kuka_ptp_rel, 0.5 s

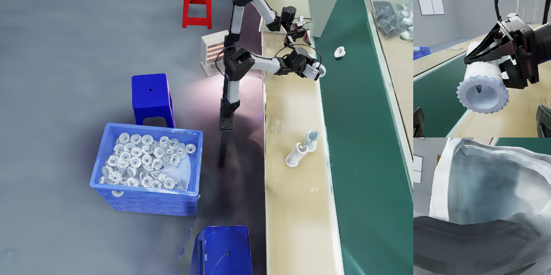R joints 23 87 56 9 -3 72, 431 -55 226, 83 42 -37, -18 -42 -89, 54. L joints -6 92 41 53 60 -2, 373 67 243, 41 -91 2, -91 -41 0, 90. Camera -53 -1111 1389, -3 46 -89, 100 7 0

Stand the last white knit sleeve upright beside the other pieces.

R: PTP_REL {A1 -11.09, A2 1.41, A3 -8.82, A4 11.10, A5 16.61, A6 -30.99}
R: GRIP(13.3)
L: PTP_REL {A1 2.40, A2 -0.88, A3 -1.23, A4 1.23, A5 2.65, A6 -0.64}
L: GRIP(90.3)
